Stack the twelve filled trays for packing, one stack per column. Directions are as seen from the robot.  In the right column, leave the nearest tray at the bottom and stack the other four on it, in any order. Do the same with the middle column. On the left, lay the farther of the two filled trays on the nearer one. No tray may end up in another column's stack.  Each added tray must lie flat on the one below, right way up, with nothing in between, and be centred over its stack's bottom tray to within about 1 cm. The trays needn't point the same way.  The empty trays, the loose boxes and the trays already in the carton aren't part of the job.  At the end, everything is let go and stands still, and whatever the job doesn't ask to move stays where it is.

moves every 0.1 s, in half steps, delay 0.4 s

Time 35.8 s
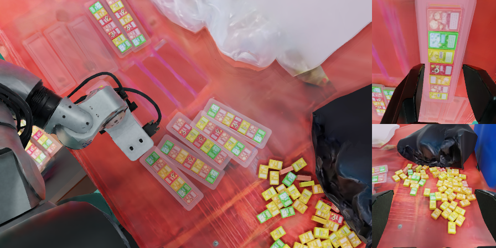C579 R522691216571532562566498425082e454658161 L468722293494599513423504437039e432662292

hold
hold
hold
hold
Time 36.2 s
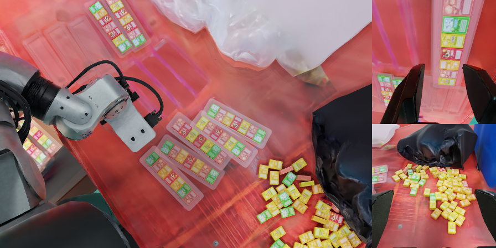C579 R522691216571532562566498425082e454658161 L469718296495599513423504436039e432659293

hold
L510504528507502504500
L521508558513506509500
L519514568515506513500
L515520568516506516500
L517520572516506516500
L518518570515506513500
L516518573517506514500
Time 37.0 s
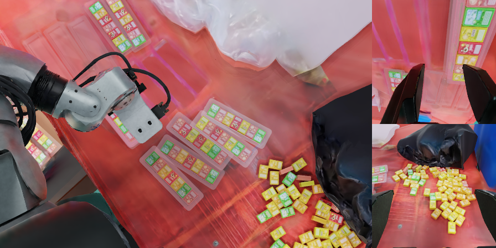C579 R522691216571532562566498425082e454658161 L472717302493598518422506438039e435659295

L519518576517506514500
L520516574517506514500
L513514567515506513500
L508512556514506512500
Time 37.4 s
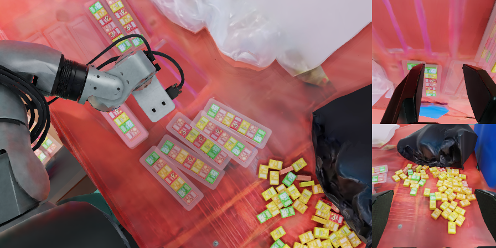C579 R522691216571532562566498425082e454658161 L476720314487596527419505442039e442660296

L509508547512504511500
L510506538510504507500
L506504533508504506500
L505502528507504504500
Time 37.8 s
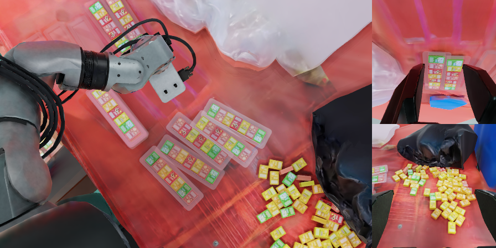C579 R522691216571532562566498425082e454658161 L480722325482592535417505445039e449662296

L507500519505502503500
L505504511
L503508507
L504510505
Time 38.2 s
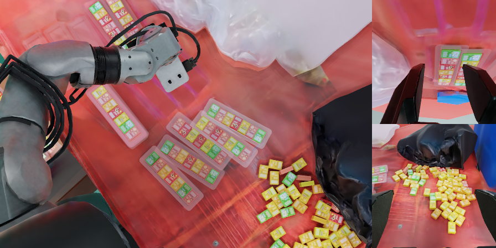C579 R522691216571532562566498425082e454658161 L482724331479590539416504447039e453663295

L504508505
L504510505
L504508505
L504504505
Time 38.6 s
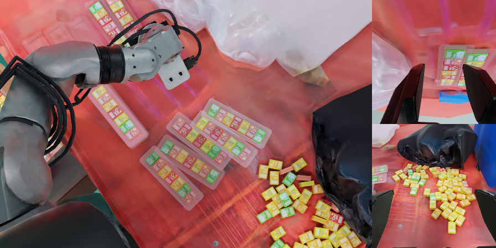C579 R522691216571532562566498425082e454658161 L482725332478589540415503447039e454664295

L504500505
L505498503
L506498502
L506498502
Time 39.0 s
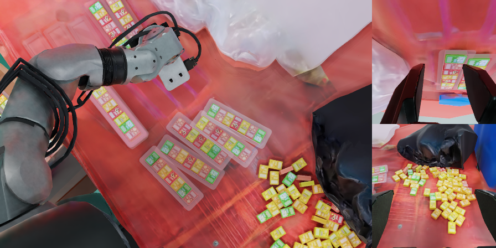C579 R522691216571532562566498425082e454658161 L482727332478589540415503447039e455665294

L503498502
hold
hold
hold
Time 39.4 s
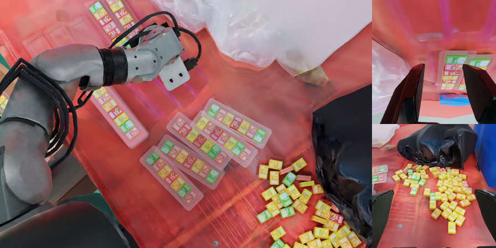C579 R522691216571532562566498425082e454658161 L482727332478589540415503447039e456665294

hold
L498512499500498500500
L497526498500496500500
L494530498
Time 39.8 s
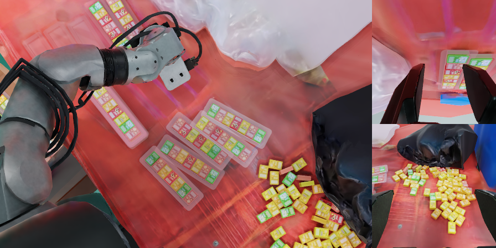C579 R522691216571532562566498425082e454658161 L482727333478589541415504447039e456665294

L494526501
L494518501
L496514499
L489508512
L483504522
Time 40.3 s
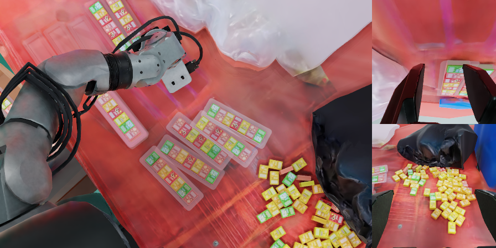C579 R522691216571532562566498425082e454658161 L482731332478588541416504446039e458667293

L479500527
L483498522
L492498509
L498500499
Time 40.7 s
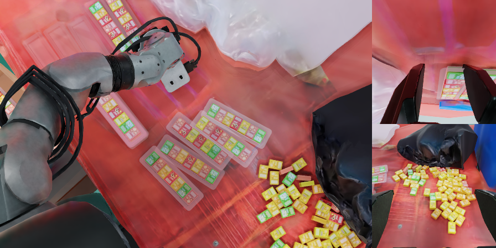C579 R522691216571532562566498425082e454658161 L481733334478588542415504447039e459668292

L494500494
L488500492
L485500490
L490500493
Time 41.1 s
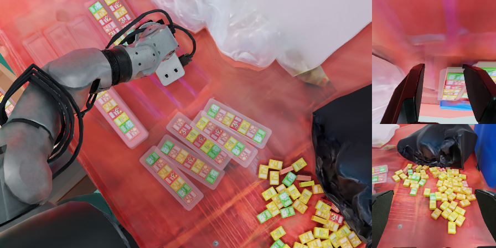C579 R522691216571532562566498425082e454658161 L479733337478588542415504447039e459667292

L492500494
L490500493
L487502491
L486500493
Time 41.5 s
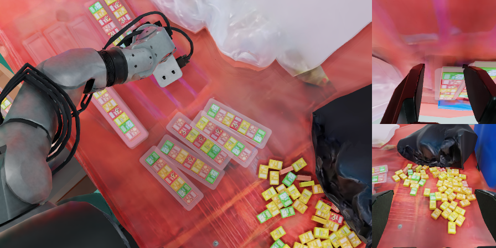C579 R522691216571532562566498425082e454658161 L478732336478588542415504447039e457667293

L489500495
L492500497
L494502498
L494500498
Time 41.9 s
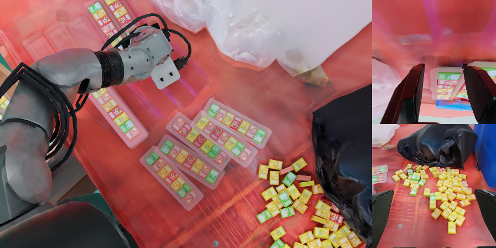C579 R522691216571532562566498425082e454658161 L477733335478588542415504447039e455667293

L494500498
L497502498
L497500501
hold
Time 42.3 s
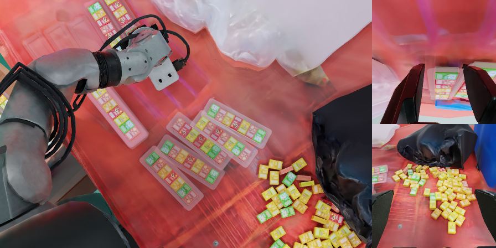C579 R522691216571532562566498425082e454658161 L477732334478588542415504447039e454667293

hold
L493500510502498501500
L489498517500496500500
L484498528
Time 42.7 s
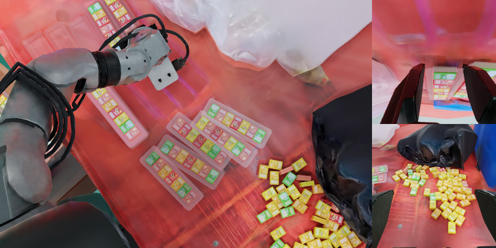C579 R522691216571532562566498425082e454658161 L476732334478588541416504446039e454667293

L485500533
L488500525
L495500511
L503500502501502498461
L504498501501500498461
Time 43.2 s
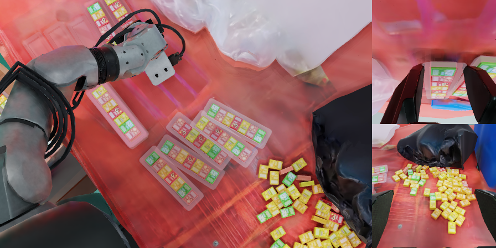C579 R522691216571532562566498425082e454658161 L474733337477588540417503445039e454666293

L503498502500500500471
L502498501500500500472
L502500501500500500472
L503488499
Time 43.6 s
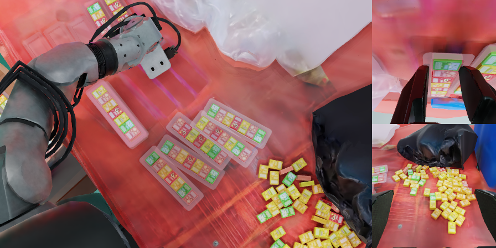C579 R522691216571532562566498425082e454658161 L472733339477588540417504444029e454666293

L501474498
L504460498
L502452497
L504468498
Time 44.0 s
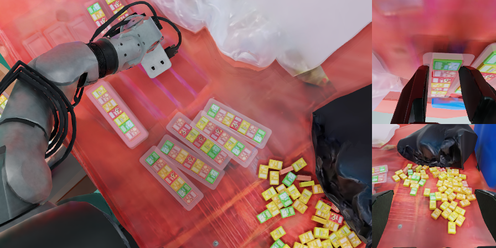C579 R522691216571532562566498425082e454658161 L472732340477588541417504444029e454666294

L505488496
L502500497
hold
hold
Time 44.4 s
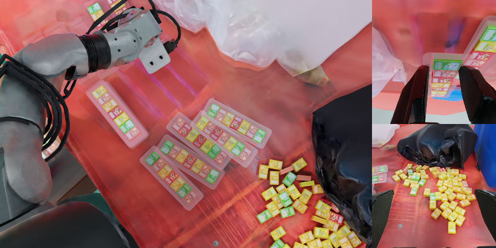C579 R522691216571532562566498425082e454658161 L472725340476588541417504444029e451662296

hold
hold
L485500480498502499490
L474502463495502497490
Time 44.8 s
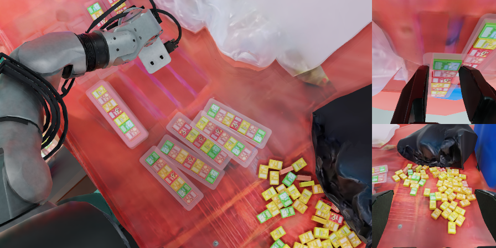C579 R522691216571532562566498425082e454658161 L473725340477588541417504445029e450662296

L476500457494502494490
L494498469496502492490
L496504478497502493490
L494508484
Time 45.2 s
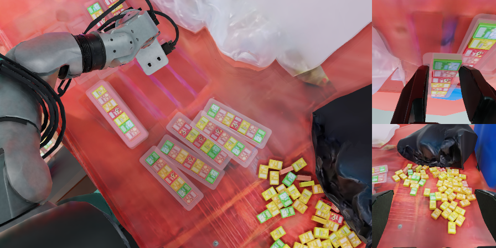C579 R522691216571532562566498425082e454658161 L470725338476589540417503444029e448661296

L488510485
L491506489499500497490
L494508494
L500508500
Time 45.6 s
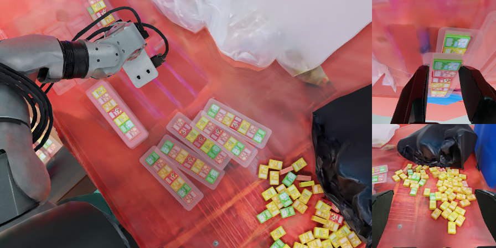C579 R522691216571532562566498425082e454658161 L467726332479590537416503445029e442660296

L502512501
L500514500
L500514500
L500512500
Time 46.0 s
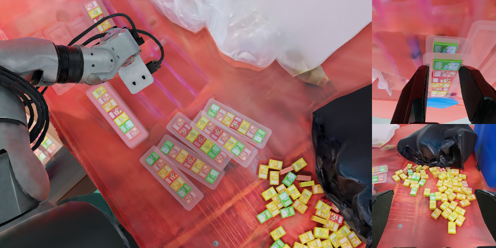C579 R522691216571532562566498425082e454658161 L465728330480591537416504445029e440660296

L500508500
L500504500
hold
hold
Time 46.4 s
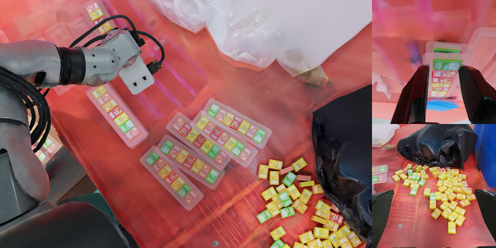C579 R522691216571532562566498425082e454658161 L466730330480591536417504445029e441661295

L500502500499502502514
L500502500500502500511
L500500500500500500509
hold
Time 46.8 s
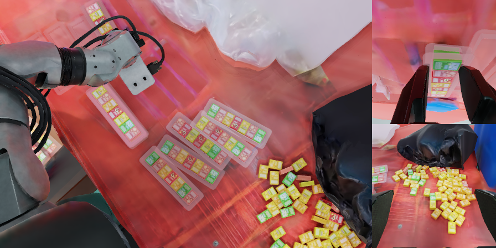C579 R522691216571532562566498425082e454658161 L465730330480591536417504445029e441662295

hold
hold
L500488500
L500476500
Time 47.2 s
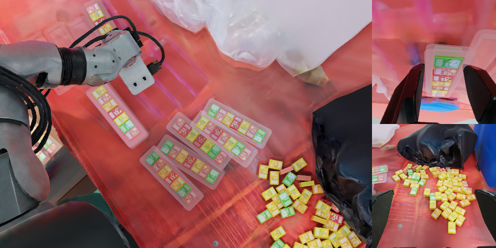C579 R522691216571532562566498425082e454658161 L466730330481591537417504445039e441662295

L507464490
L513456480
L512470482
L507484493
L502494504
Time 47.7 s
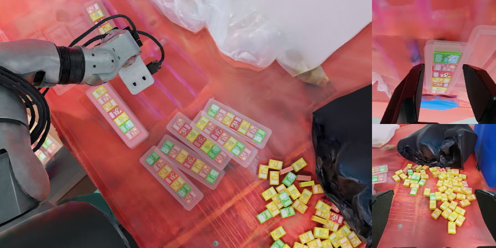C579 R522691216571532562566498425082e454658161 L466728330480591537416504445039e440661295

L501494506
L501496506
L502496504
L501498503
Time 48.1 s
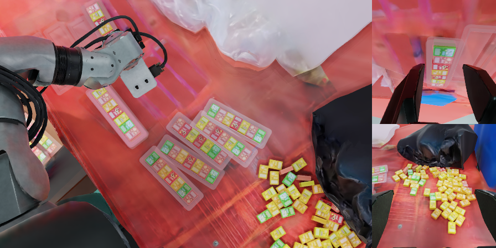C579 R522691216571532562566498425082e454658161 L467724327480591536417503445039e440658296

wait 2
L517500475492496494500
L533500448485492487500
L538502441482490483500
L539504432478488483500
L539506428478486483500
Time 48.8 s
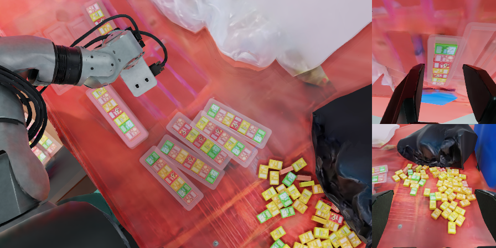C579 R522691216571532562566498425082e454658161 L467723327480591536417504445039e440658296

L539506432480488484500
L539504432480488484500
L539504428478486483500
L536504433478488485500
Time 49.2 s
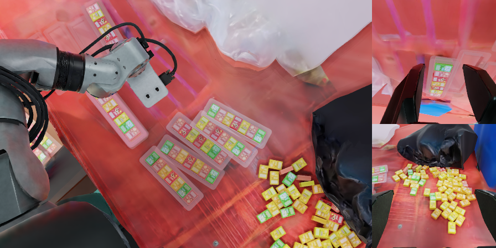C579 R522691216571532562566498425082e454658161 L473723319487595527420506440039e440660296

L536502433477488484500
L539502428476488482500
L539502432480488484500
L539502432480488484500
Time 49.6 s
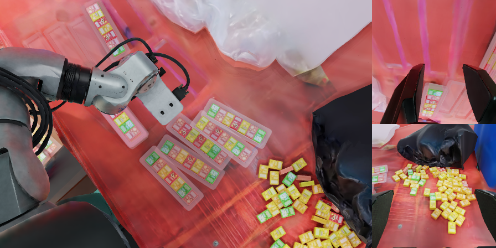C579 R522691216571532562566498425082e454658161 L480723307496599516426507433039e442663294

L541500429478488483500
L539500435480490484500
L538500434480488484500
L540500430478488483500
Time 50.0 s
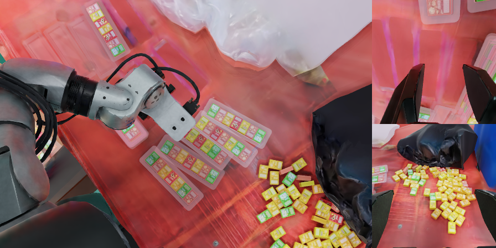C579 R522691216571532562566498425082e454658161 L487724297504600504432506427039e444668292

L536500433480490484500
L532498442483492486500
L528498449483494489500
L522500452485494490500
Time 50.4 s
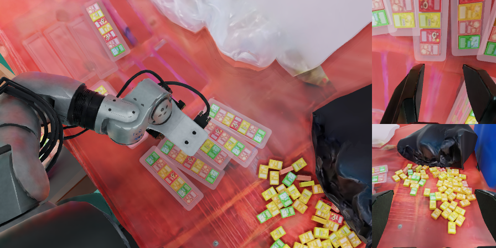C579 R522691216571532562566498425082e454658161 L494724286514599494438504422039e446673288

L518500459487496491500e505522472
L516500462488496492500
L516498472493498493500
L511498481496500495500
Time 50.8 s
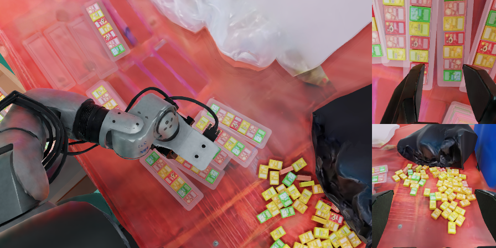C579 R522691216571532562566498425082e454658161 L499724278523596486443502418039e448677284

L505504486
L502508487
L503510488
L503512488
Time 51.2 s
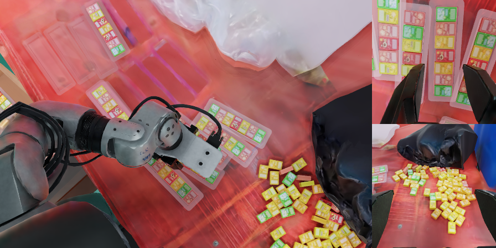C579 R522691216571532562566498425082e454658161 L502724273527595482446500416039e449680280

L503512488
L503510485
L503506485
L502502482
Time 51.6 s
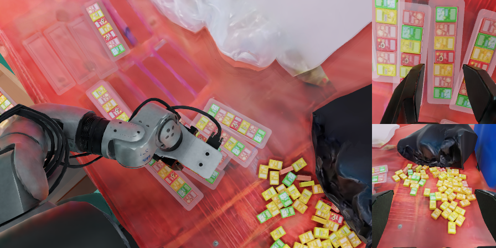C579 R522691216571532562566498425082e454658161 L502725273528595482446500416039e449680280

L502500482
L502500482
L502500482
L502500487
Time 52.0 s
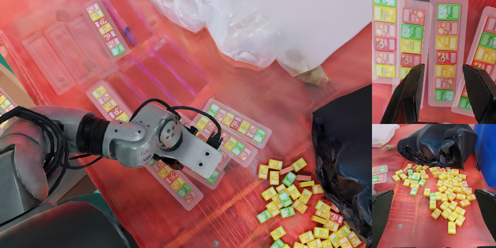C579 R522691216571532562566498425082e454658161 L502727274528595483446501416039e448681279

L500500490
L500500493
L501500496
hold
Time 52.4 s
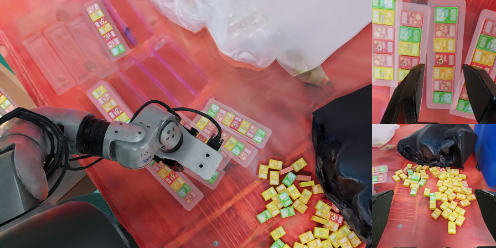C579 R522691216571532562566498425082e454658161 L502727273528594482446500416039e448681279

hold
hold
L502516504
L503534507500498500500
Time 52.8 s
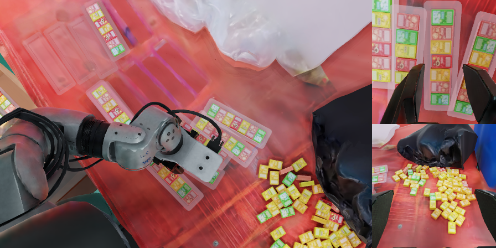C579 R522691216571532562566498425082e454658161 L502727272528594481445500416039e448681278

L500538507
L500530507
L500518507
L499512504
L499508504500498500461
L498506503499498502461
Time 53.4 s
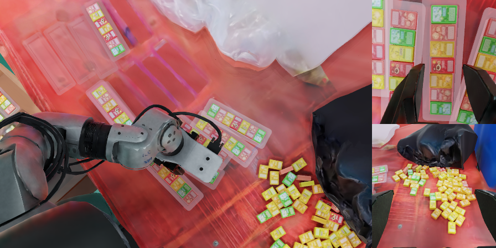C579 R522691216571532562566498425082e454658161 L502732272528594481445499416039e448682277

L497504505501498503472
L495504504501498503472
L495504504502498501472
L495492504
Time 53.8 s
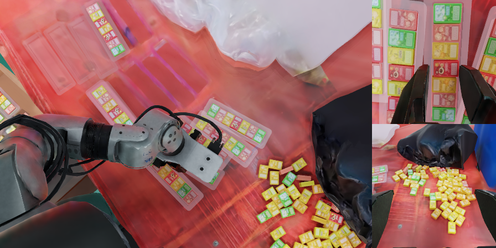C579 R522691216571532562566498425082e454658161 L503733272529594480445499416029e448683276

L495478504
L496460502
L502448501
L503462502
